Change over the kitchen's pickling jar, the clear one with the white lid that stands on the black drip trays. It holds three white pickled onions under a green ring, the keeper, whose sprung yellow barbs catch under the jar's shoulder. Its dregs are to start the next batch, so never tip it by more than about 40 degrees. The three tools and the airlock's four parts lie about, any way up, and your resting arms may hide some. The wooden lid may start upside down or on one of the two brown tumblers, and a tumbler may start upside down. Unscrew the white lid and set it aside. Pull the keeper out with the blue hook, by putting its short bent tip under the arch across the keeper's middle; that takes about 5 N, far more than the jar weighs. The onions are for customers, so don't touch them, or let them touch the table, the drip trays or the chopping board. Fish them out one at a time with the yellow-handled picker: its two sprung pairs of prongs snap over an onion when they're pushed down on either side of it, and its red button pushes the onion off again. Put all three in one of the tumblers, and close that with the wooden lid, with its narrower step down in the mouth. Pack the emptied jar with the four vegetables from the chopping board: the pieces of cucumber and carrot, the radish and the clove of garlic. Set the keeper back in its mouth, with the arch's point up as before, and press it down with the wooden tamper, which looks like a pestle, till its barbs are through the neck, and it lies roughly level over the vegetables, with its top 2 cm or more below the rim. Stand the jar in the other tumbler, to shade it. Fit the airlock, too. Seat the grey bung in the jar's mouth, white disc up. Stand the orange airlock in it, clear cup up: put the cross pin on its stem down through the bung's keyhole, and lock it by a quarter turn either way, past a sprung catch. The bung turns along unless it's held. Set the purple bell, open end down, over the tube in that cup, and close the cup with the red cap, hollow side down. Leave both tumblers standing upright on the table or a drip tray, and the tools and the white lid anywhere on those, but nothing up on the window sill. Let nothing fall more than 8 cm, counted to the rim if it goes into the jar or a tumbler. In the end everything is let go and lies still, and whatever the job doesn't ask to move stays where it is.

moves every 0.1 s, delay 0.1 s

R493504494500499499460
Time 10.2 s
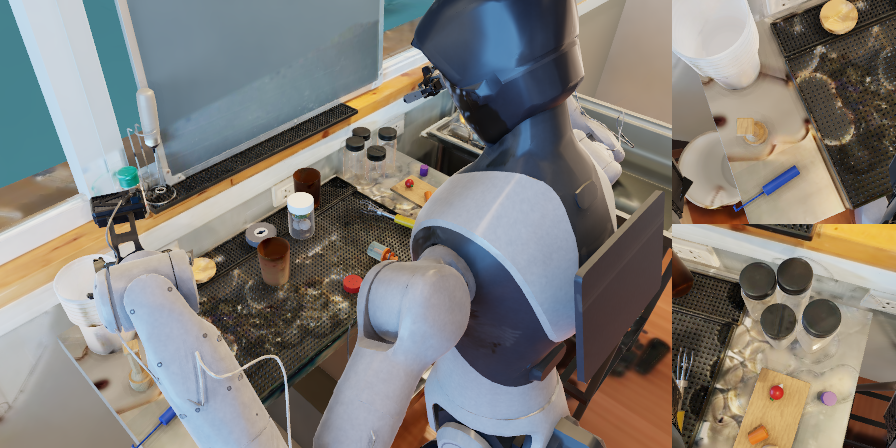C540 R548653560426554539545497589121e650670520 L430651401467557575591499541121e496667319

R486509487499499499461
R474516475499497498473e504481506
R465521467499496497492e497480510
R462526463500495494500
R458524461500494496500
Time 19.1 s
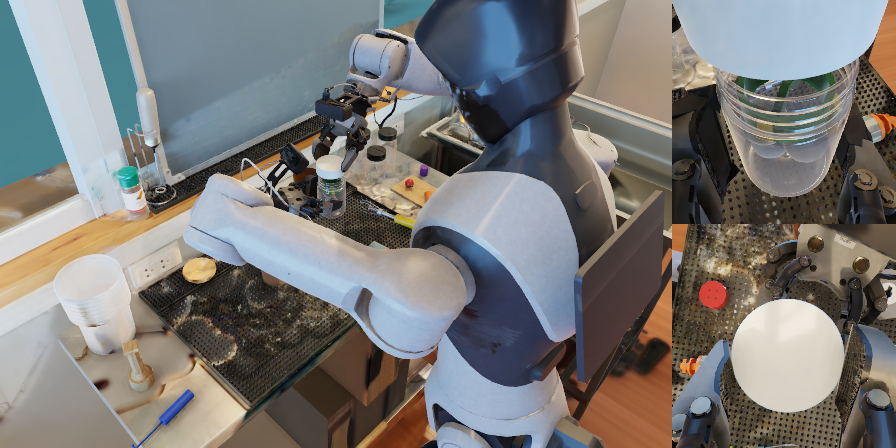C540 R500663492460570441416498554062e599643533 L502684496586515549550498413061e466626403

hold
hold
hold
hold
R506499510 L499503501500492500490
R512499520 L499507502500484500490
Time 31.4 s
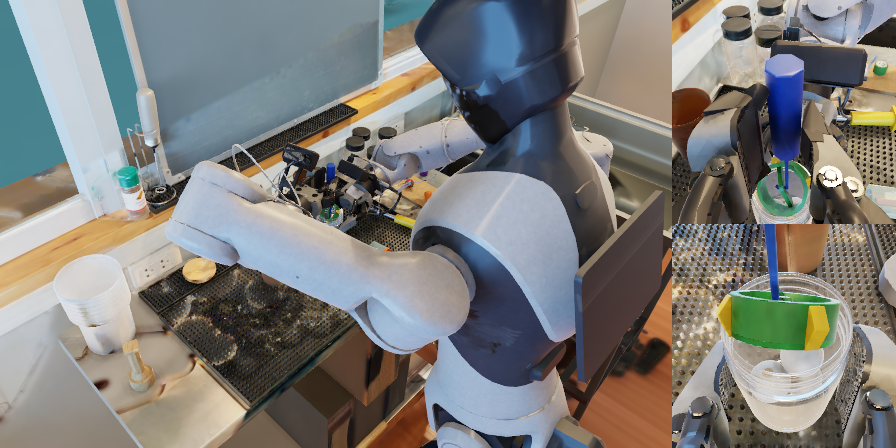C540 R499704493435524428426498567062e613658534 L500673496549506587587497451018e467610386

L500479500
L500487500
L500495500
hold
hold
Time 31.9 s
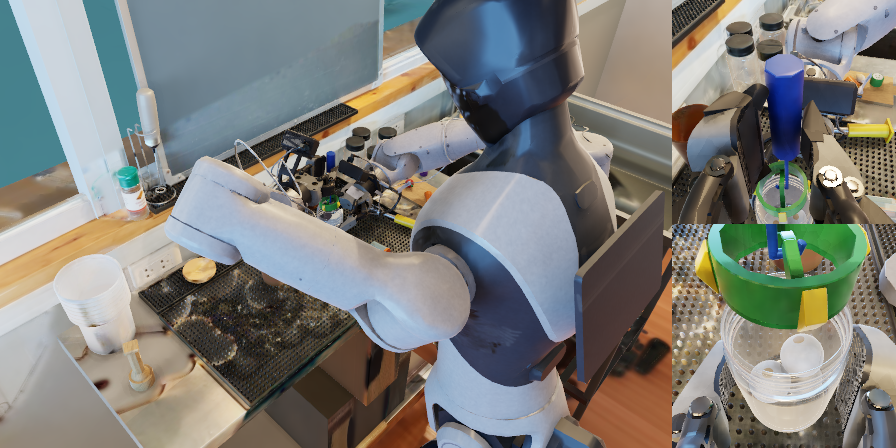C540 R499704493435524428426498567062e613658534 L500667496549505587587498451018e468606383

hold
hold
hold
hold
hold
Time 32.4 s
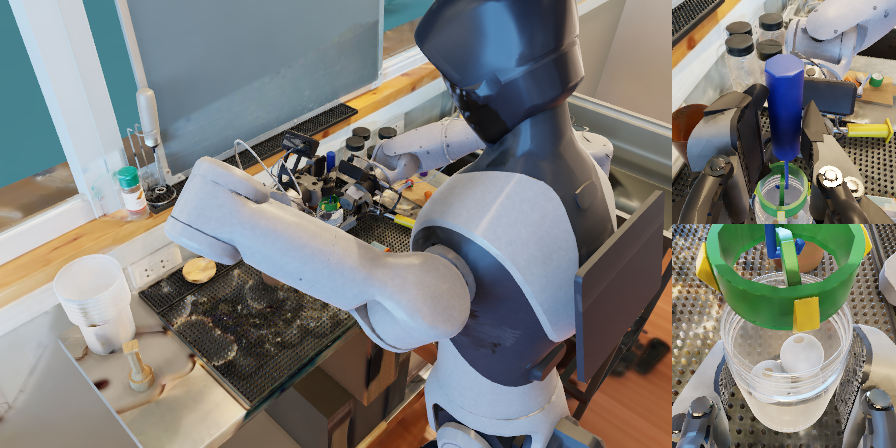C540 R499704493435524428426498567062e613658534 L500667496549505587587497451018e468606382

L494499490
L489499480
L486502471
L488504466501501500490
L493510464500502500490
L497514465500503500490
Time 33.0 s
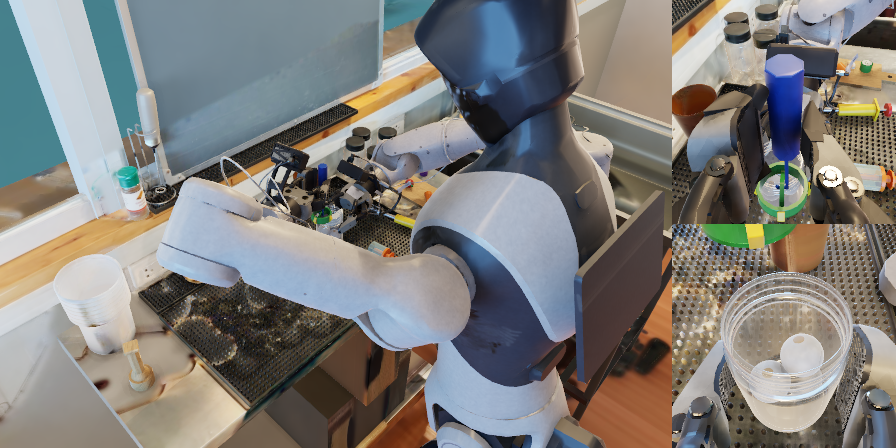C540 R499704493435524428426498567062e613657534 L495668482551505586586498449018e467608371

R499500500500506500490e506494501 L502518465500504499490e496516472
R499500501499512500490e515494501 L503520465500503499490e496518472
R502499499499514500490 L505521465500503499490
R502499499500515500490 L506521465500504499490
R503499497499516500490 L505521465499504499490
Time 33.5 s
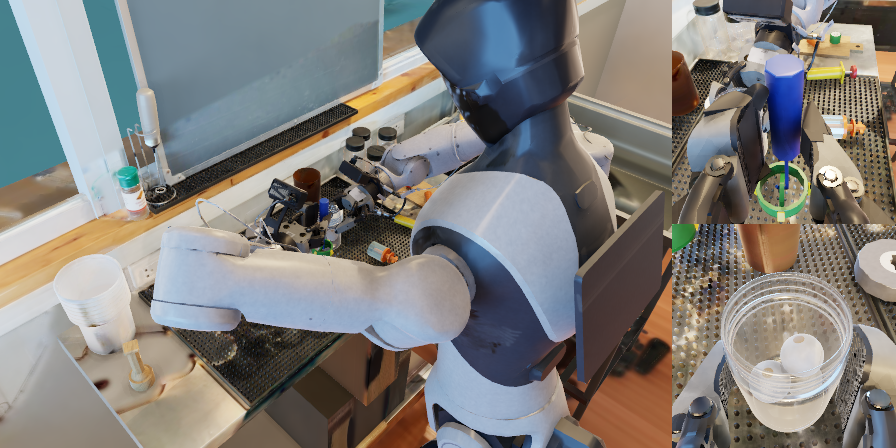C540 R498704494421524444441497581062e619657534 L498678464558505582582498442018e466614359

R503499497499516500490 L505522464499504499490
R503500497499515499490 L505522466500503499490e501516478
R502499497499515500490 L504522468500503499490e501517479
R502499497499514500490 L502526476
R502499496499512500490 L501530484500501500490
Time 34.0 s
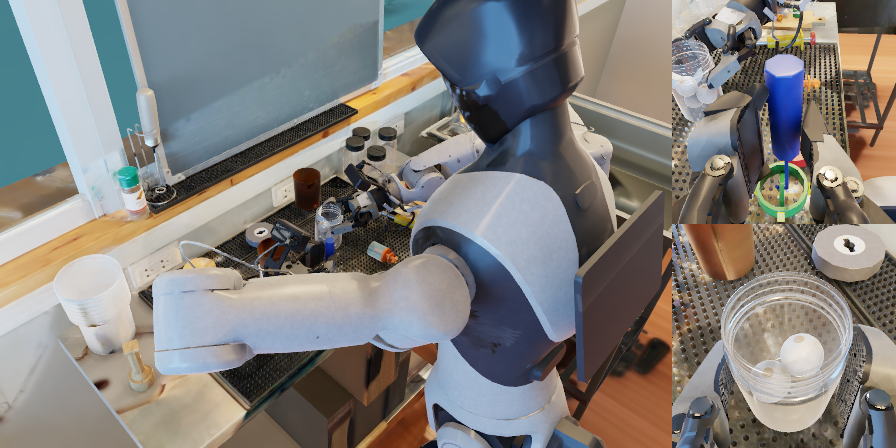C540 R499704495408524469467497594062e626658533 L501689448563504578578497437018e466621351

R501499496499506500522 L501526492
R501499496499501500522 L501521498
R500499499499500500519 L503511499
L505504496
L506500495
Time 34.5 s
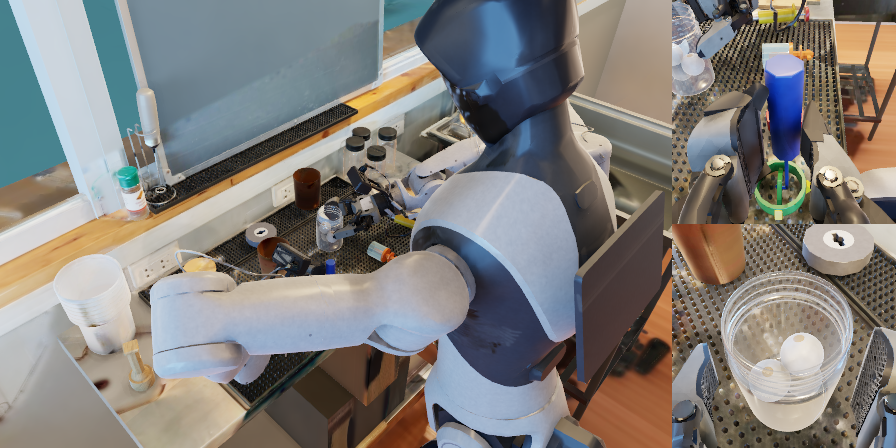C540 R499705494407524474472498596082e627658532 L502697446563504577578497437018e464625353

L506500496
L504491498
L501483499
L500480500
L500482500e509496482
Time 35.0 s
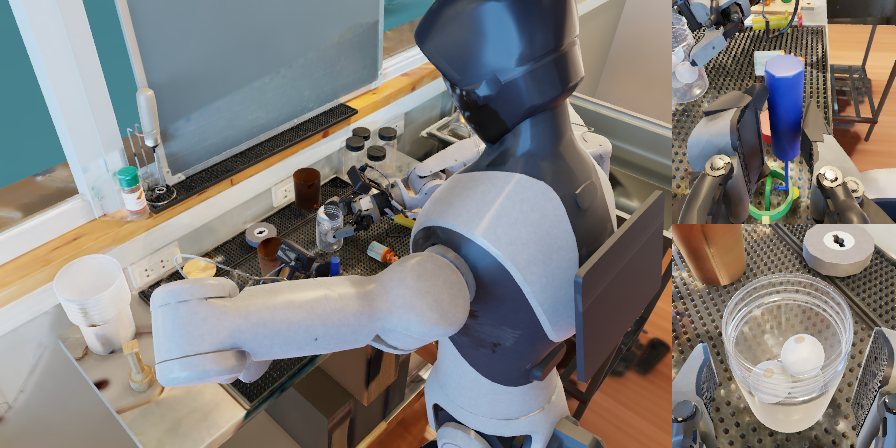C540 R499704494407524473472498596082e627658532 L503692445563505577577497437018e466624349

L500490500e506500487
L499495500
L500500500
hold
hold
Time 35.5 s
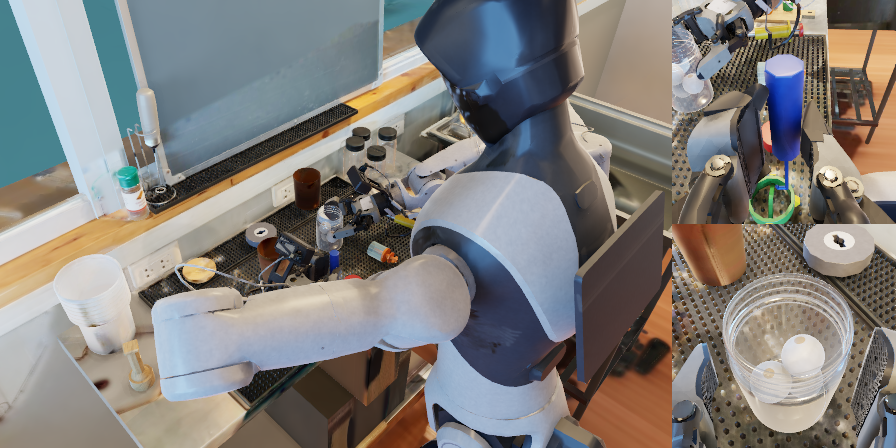C540 R499704494407524473472498596082e627658532 L503690445563504578578497437018e468622345

hold
hold
R507495502 L497502497494501505490
R514490504 L494504494489502511490
R527482509501500500500 L490502491486503516490
R536476513 L489504489484504519490
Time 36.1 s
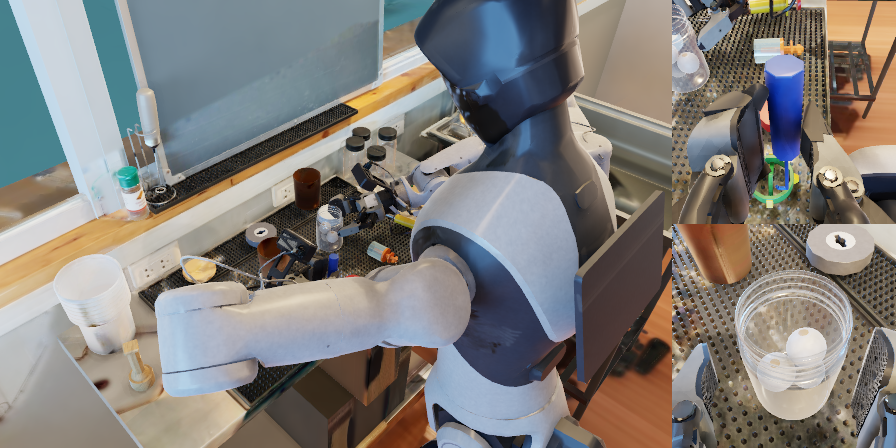C540 R504701494407524472471499596082e633656531 L501692442563523574576498435018e472615345

R533480516508495499463 L488505489483504521490
R526488516513490498463 L488506489482504521490
R517494516517487498475 L488507488482504521490e523461514
R512499516520486498493 L488508487482505520490e523466515
R508502515521484498500 L489508489483505520490
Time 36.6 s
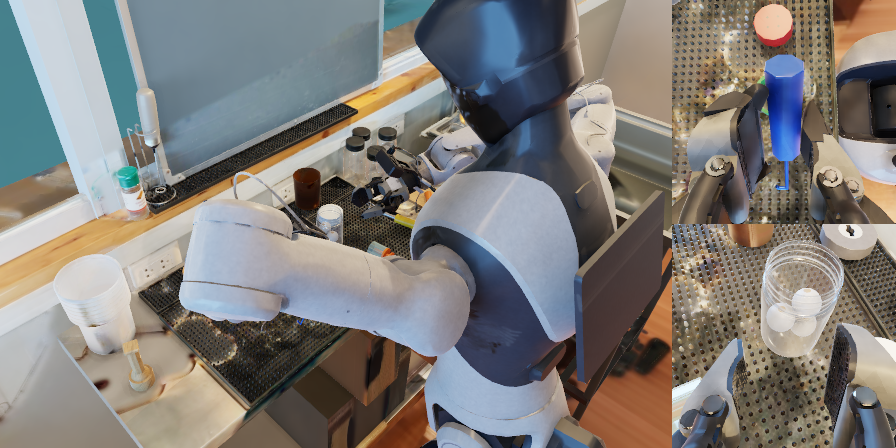C540 R517696499415534460452480585046e644650528 L494696436552566555571502430018e482593353

R506503515521483498500 L488510489482504520490
R505503514521483498500 L489512488482504520490
R505503512520483498500 L489514488482505520490
R506503511520483498500 L490517488482505520490e517482537
R506503511520482498500 L490519488482505520490e515487541
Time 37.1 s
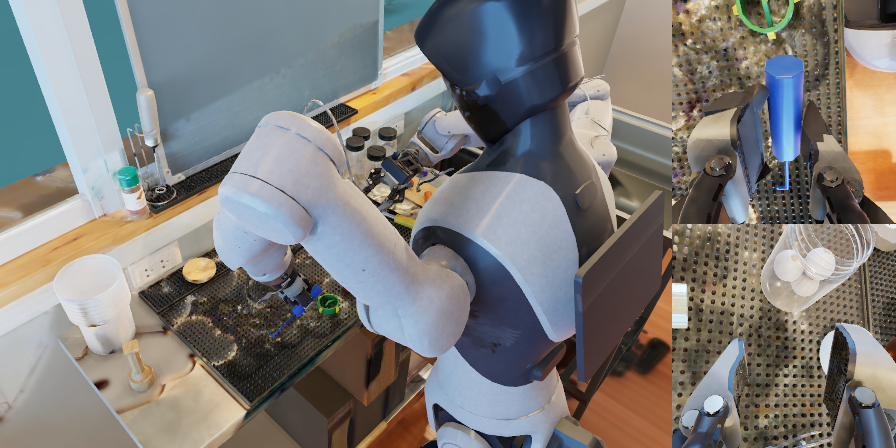C540 R522699504432555452428457554046e641647530 L487702429524594525566503425018e492580370

R507502509520482498500 L491521488482505519490
R508502509520482498500e490497504 L491523488482505518490
R509502507520482498500 L494527490486504514490
R510503506520483498500 L497530493490503510490
R511503504520482497500 L500526495494501504490e487515526
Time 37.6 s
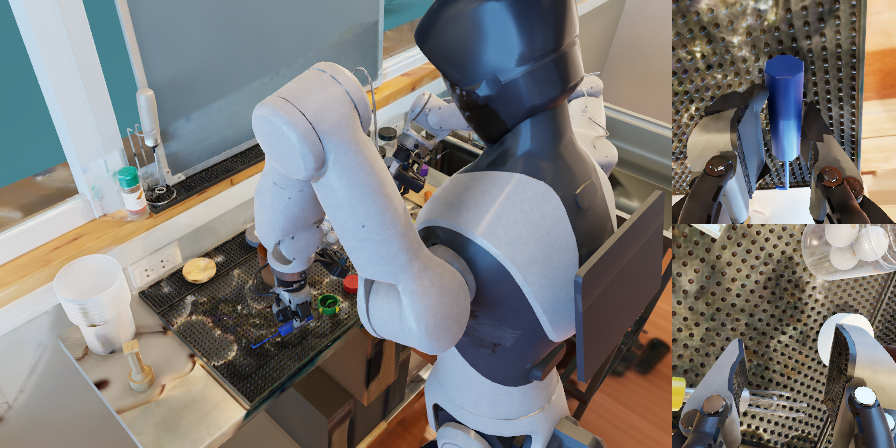C540 R527702509450575456415449510046e637644531 L482714425497600499560501420018e497579391

R512502502520481497500 L502521498e484514513
R513503501520481498500e494480501 L501511500500500499522
R515505500520482497500e496477500 L501504499500500500522
R517504501521482497500 L500500500500500500518
R517503500521481497500
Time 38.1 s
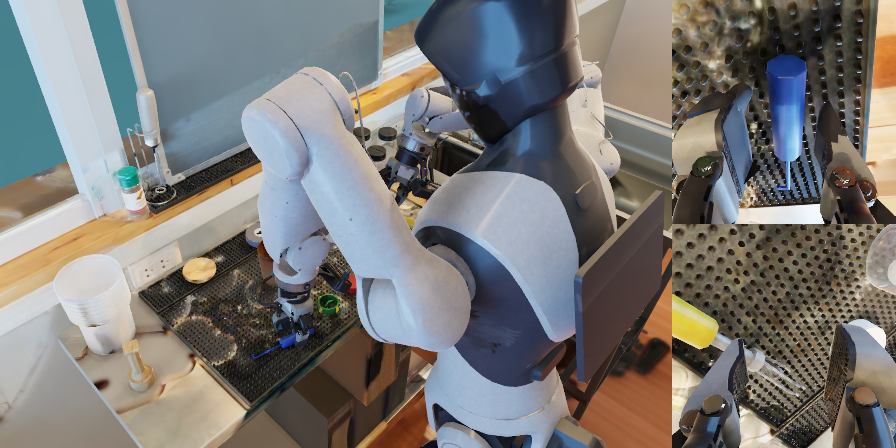C540 R535704510466590472417458464046e634637532 L483719424496600497560500420037e493583397

R518504499520481497500
R518504498520481497500
R519504498520481497500e498474496
R519504498520481497500e497470495
R518503501520482497500
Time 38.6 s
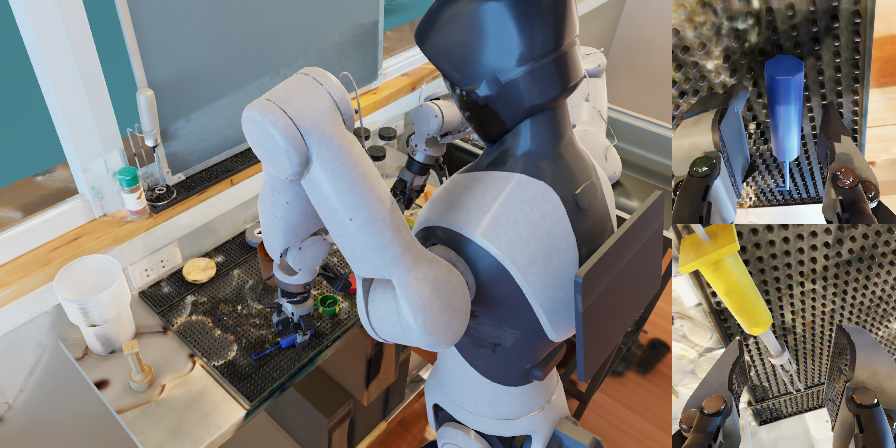C540 R544707509476597497434481427046e634629531 L483719424497600497560499420038e493583397

R517503499519483497500
R513503498514488497500
R510502498509492498500
R504501500504496499500e497486496
R502501500e497489497
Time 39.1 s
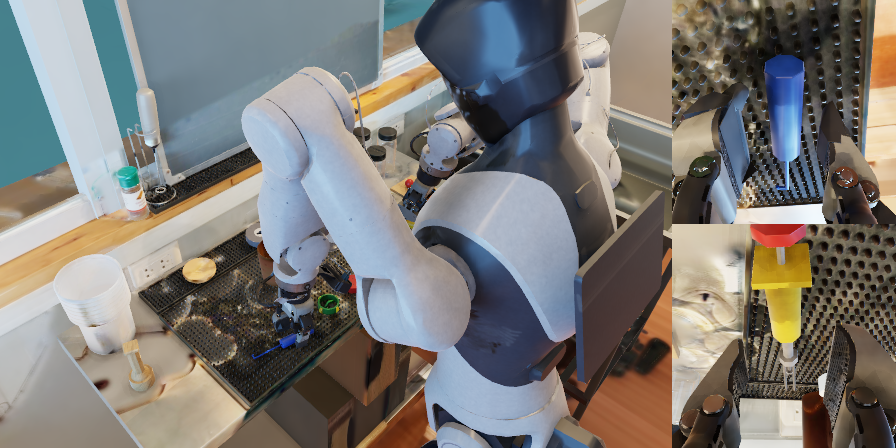C540 R550708509478597512449499414046e633622529 L483719424497600497560499420038e493583397

R500499503
hold
hold
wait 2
R497511502
R495522504500499500500
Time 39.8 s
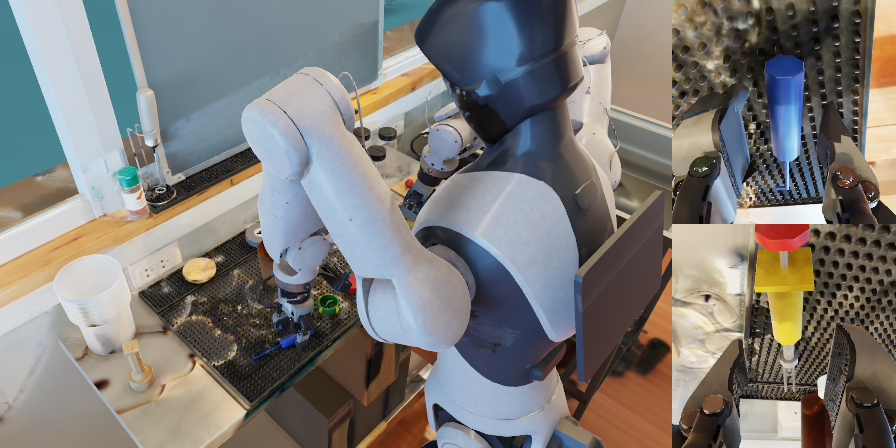C540 R549709510478597514449500414046e631620529 L483719424497600497560499420038e493583397

R496526503
R497524502500499499500e484499503
R499514501500499499460e488495501
R502506500500499499460
R500500500500500500466
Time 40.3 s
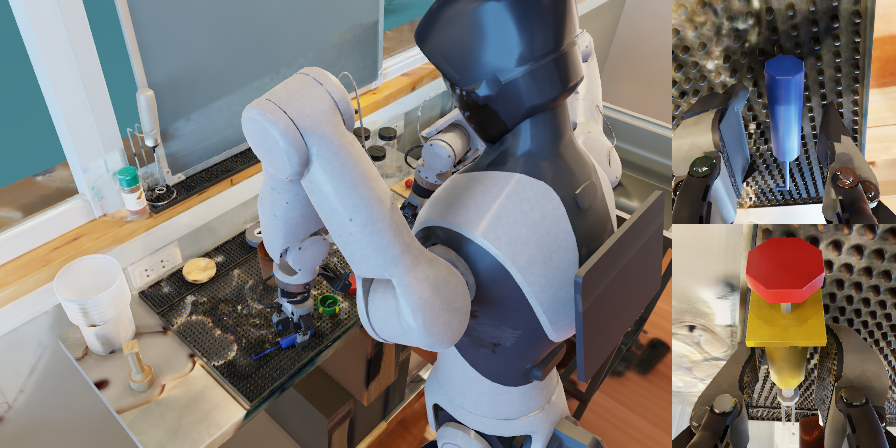C540 R547718511478597513451501413028e626621530 L483719424497600497560499420038e493582397

R500500500500500500479
R500500500500500500479
R500500500500500500479
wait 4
R500491500 L501489501
R500482500 L501479501
R495469499496504500490 L504474512506496497540
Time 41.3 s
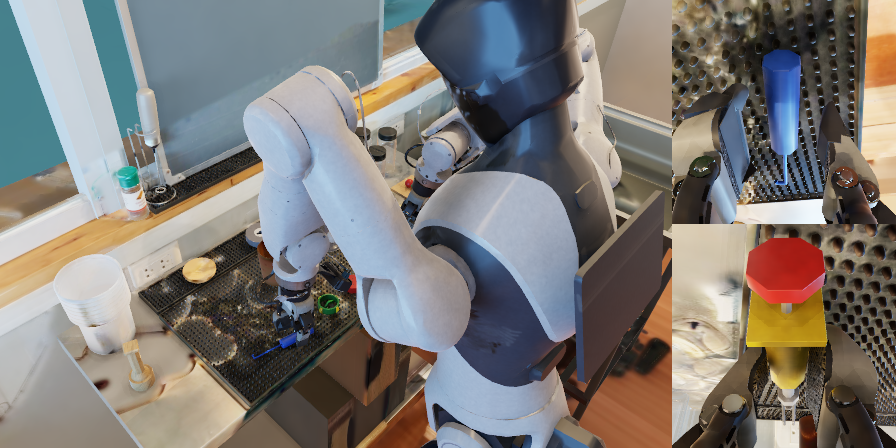C540 R548715511479597513451501413022e627619529 L483715424497600496560499420038e494581393

R490460498492507500490e506477489 L508474521511492494540
R482462499487512501490e500479491 L511483529516488490536
R479468499484515500490 L513492533519486488517e478509468
R477473497481516499490 L514496534520485487507e472515471
R476475496480516499490 L516497534520485487500
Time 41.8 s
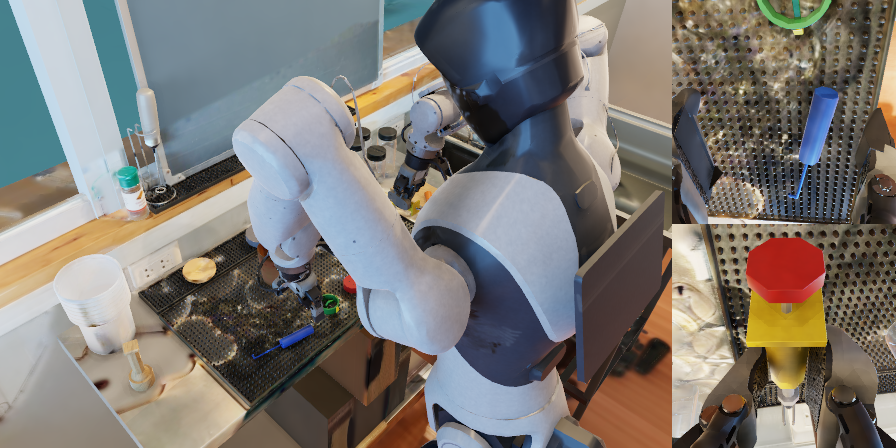C540 R542700508482598494435483426022e627613527 L488708437510597522573508432084e492580381

R476476495480517499490e487491498 L515497533519485487500
R477476495480517499490e486489496 L515498532519485487500
R478476498481517499490 L514498532519484488500
R478477497480517498490 L514498532519484489500e470532488
R477477495479517498490e487495499 L514498532519484490500e469537492
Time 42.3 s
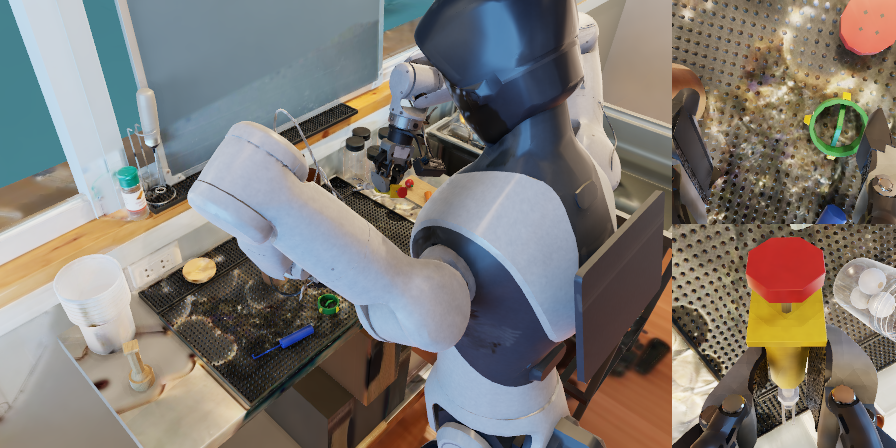C540 R530687504478590462415463463022e621611526 L494706457516577562592512462085e478593374

R477477494479517499490e488492497 L514497531519484490500
R479478496480517498490 L513498530519484491500
R479478497480517498490 L512499530518483492500
R478478496480517498490 L512500529518482492500
R478477495480517498490e491490495 L512500529518482493500
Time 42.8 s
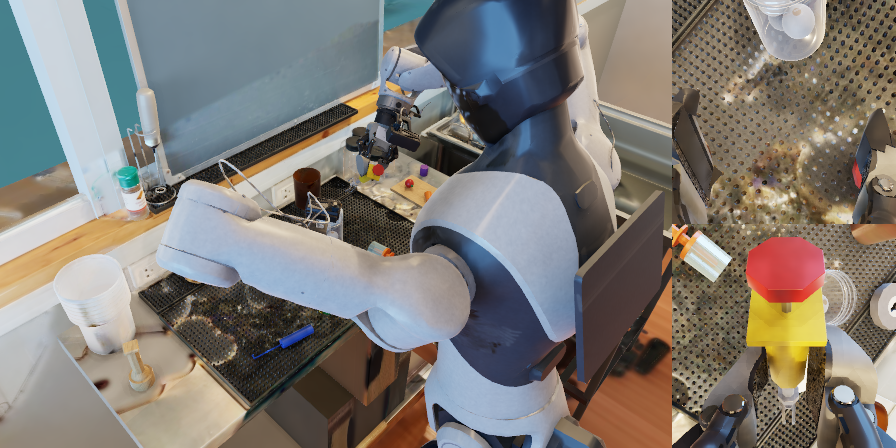C540 R520676501466573441409459502022e617610526 L497704472501550587599509493085e466612376

R478478495480517499490e490485492 L511502527516483493500
R479479497481517498490 L512502526515485493500
R480479497480516497490 L509502519511489495500
R480478496480516498490 L507503512507493496500
R480479496480517498490e495487492 L504502506503497498500e503506517
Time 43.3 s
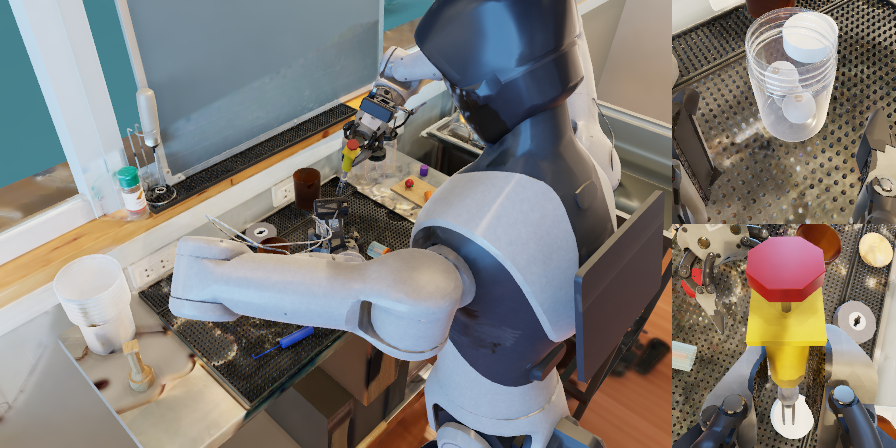C540 R508662498446546430416473547022e613606524 L500703485480525595598498522085e460639387

R480479494480517498490e495486490 L502502501e503492517
R481483494481515497490
R483486494482514497490
R488502496488510498490
R494515496493506499490 Le504488514
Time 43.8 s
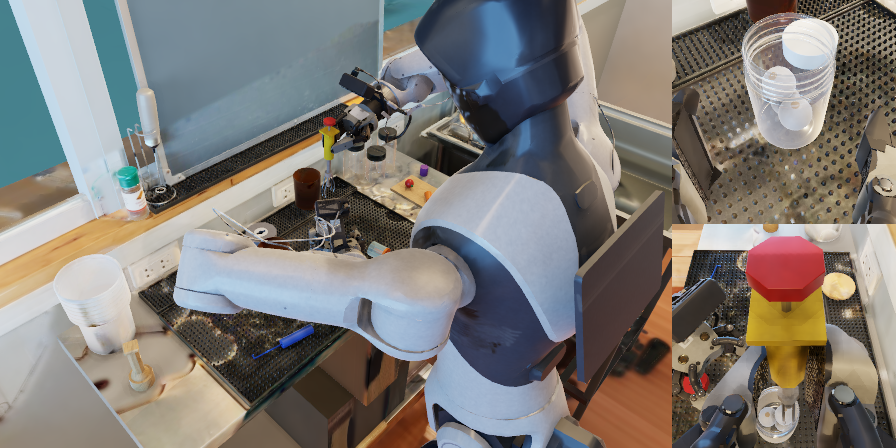C540 R499654496430527434430494571022e611602521 L500703485479525595597497523085e461640391

R498518498496502499490 Le505485518
R500515499e500513509
R500508500e503510507
hold
hold
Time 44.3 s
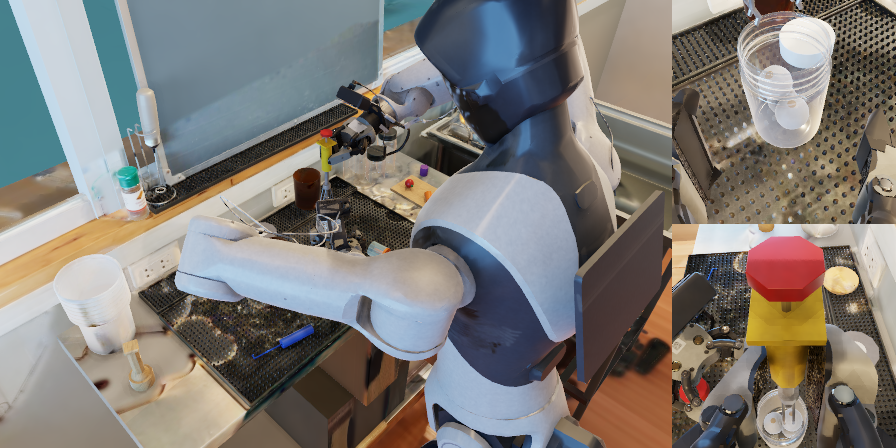C540 R498660495428525435433498574022e610606523 L501703485479525595597497522085e462637394

hold
hold
hold
hold
hold
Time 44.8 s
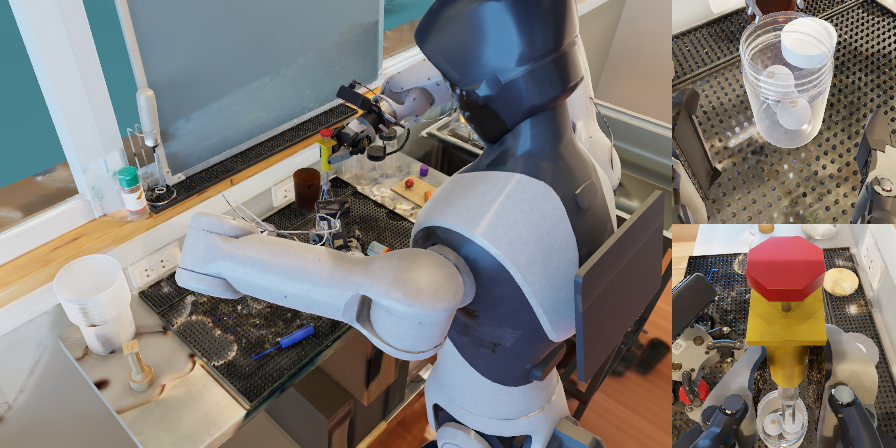C540 R498660495428525435433498574022e610606523 L501703485479525595597498522085e462636396

L497504513
L495507525
L493507529
L494506525e511492527
L496504514500499500460e509491520
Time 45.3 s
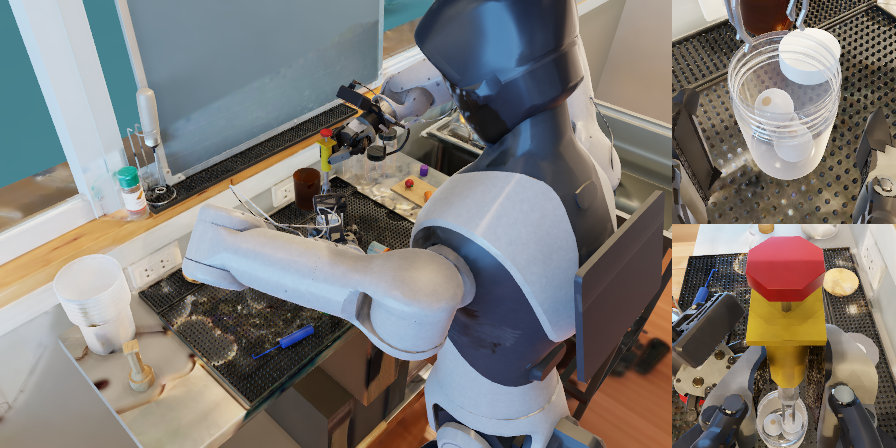C540 R498660495428525435433498574022e610606523 L499706493479525594597497522085e464636400

L498500506500500502460
L499500501500500501460
L498500500500500500460
L498500500500500500460
L498500500500499500460
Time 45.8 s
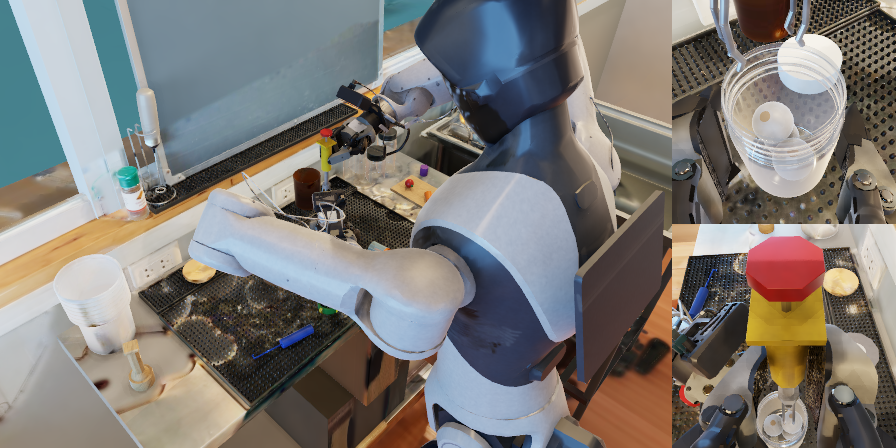C540 R498660495428525435433498574022e610607524 L498706496479525595597497522060e466633405

R500514501
R500527502
R501531502 L501500501500509500490e506476506
R500527501 L502500501500519500490e508463504
R500515501e500512506 L497500499499519503490
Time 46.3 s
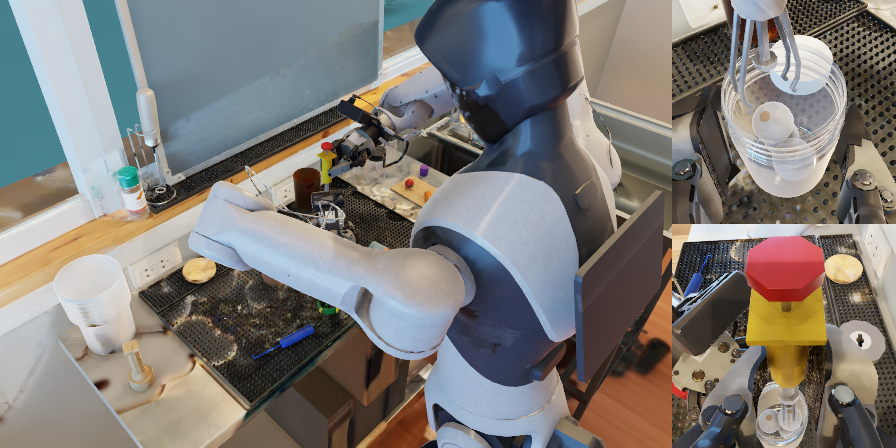C540 R498671495428525435432498574022e608610526 L500706497492525597599495509060e466629405

R499505500e503507504 L496500499500516503490
R499498501 L498500500500509501490
L497500500
hold
hold
